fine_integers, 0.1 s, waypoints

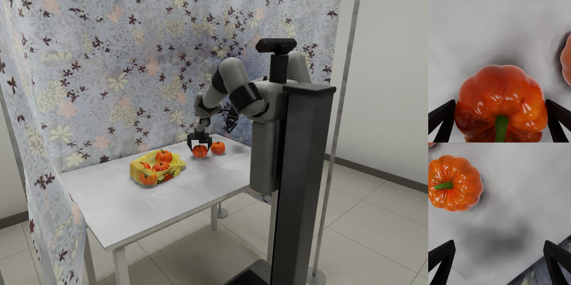R 522 -272 126, 17 17 -97, 71 -71 0, 89. L 541 -68 43, 20 -14 -97, -61 -79 -1, 89. Camera -634 803 616, 72 -60 -34, -64 -77 0
52225,-27182,12604,-27978,-11605,-3421,8913,54113,-6797,4274,28868,-9823,3608,8863

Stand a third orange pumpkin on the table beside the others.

52309,-27198,12497,-27922,-11752,-3486,8955,54113,-6797,7274,28750,-9756,3524,8992
